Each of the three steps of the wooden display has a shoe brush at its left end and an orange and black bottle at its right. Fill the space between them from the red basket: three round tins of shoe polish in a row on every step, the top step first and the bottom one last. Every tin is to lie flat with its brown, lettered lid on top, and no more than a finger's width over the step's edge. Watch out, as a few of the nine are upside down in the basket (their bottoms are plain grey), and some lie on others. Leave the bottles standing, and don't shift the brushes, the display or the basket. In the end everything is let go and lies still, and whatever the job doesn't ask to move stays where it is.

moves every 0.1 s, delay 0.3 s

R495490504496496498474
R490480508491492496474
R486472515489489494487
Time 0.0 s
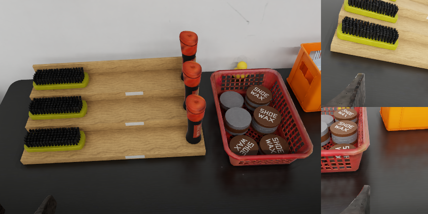C549 R586615299506541591600498495094 L437612292506533594597475503100

R485469519490488494500
R486473523491488494500
R487475525491488495500
R487478529492488495500
R487480531492487496500
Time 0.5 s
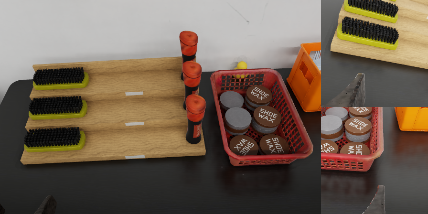C549 R581606304497552585599493508075 L437612292506533594597475503100

R489483532494488497500
R489485532495488497500
R489488532496489498500
R490490533496490498500
R489497533495490496500
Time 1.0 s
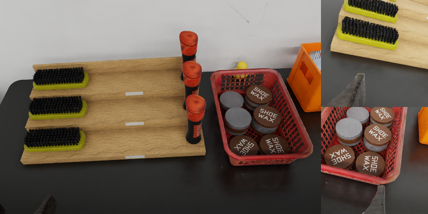C549 R574599317485563576596490528075 L437612292506533594597475503100

R487502533494489495500
R482508531493488494500
R479510530493487492500
R478512529492486492500
R478512529492486492500
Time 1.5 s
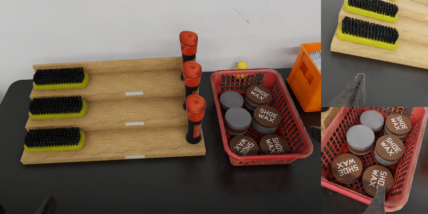C549 R568601329477571567590489543075 L437612292506533594597475503100

R477512528491486493500
R475512526491485493500
R475513525490484493500
R475513525490483493500
R476514525489483493500
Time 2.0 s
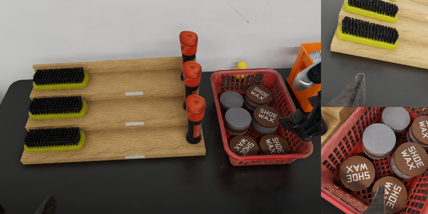C549 R559606339473580553580488559075 L437612292506533594597475503100

R476514525489484494500
R476514524488484494500
R477514523488484495500
R485510514492488496500
R487510511493490496500
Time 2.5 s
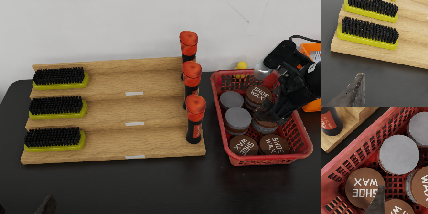C549 R548612350469589533565494576075 L437612292506533594597475503100

R488510511493490496500
R488511512492490497500
R492508508494492497500
R496509504496495498500
R498509502498496498500
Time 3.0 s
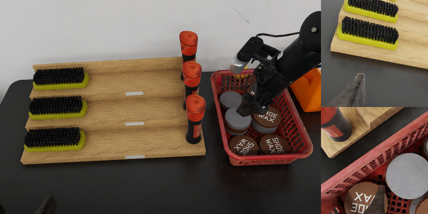C549 R541618356469594517552502585075 L437612292506533594597475503100

R499509501499497499500
R499509501
R499508502
R499509502500498499500
R499510501
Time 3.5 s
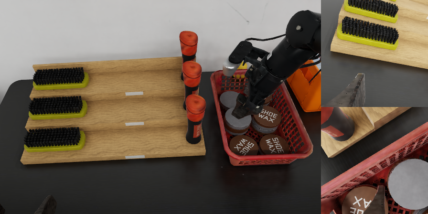C549 R540621357470595512550504587075 L437612292506533594597475503100

R499508501
R499505501
R499503501
R499502501
R500502501
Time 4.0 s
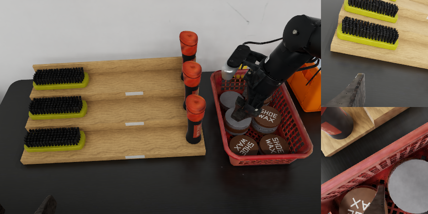C549 R540624357471595512549504587075 L437612292506533594597475503100

R500502500
hold
hold
hold
hold
R500507501 L506489504496501496495
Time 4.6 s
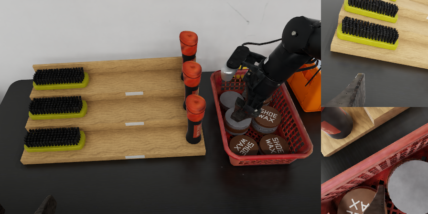C549 R540624357471595512548504588075 L437612292506533594597475503100

R500513501 L513478508491503492495
R499518501 L518469514489504489500
R499519502 L521467518489505488500
R498518502 L521471521490504488500
R499517501 L521474523490504487500
R499515501 L521476527490503487500
R499513500 L521477531490504487500
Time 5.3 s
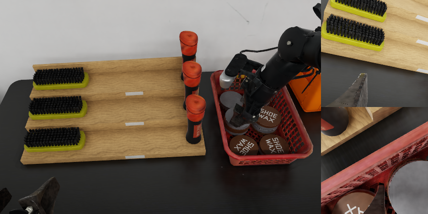C549 R540632357471595512548504588075 L443601298516545588593463503096

R499508501 L519479532492504488500
R499503501 L518482532493504489500
L518485532494503490500
L517487533494503490500
L522485529491504488500
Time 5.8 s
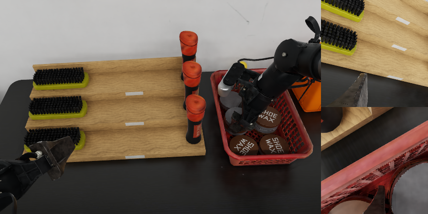C549 R540636357471595512548504588075 L450593309527552581586449504096

L528483525488505485500
R499499500500500501483 L535482516485506482500
R500499500500500500484 L539482509484506481500
R500500500500500500492 L543483502483506480500
R500500500500500500493 L544482499482506480500
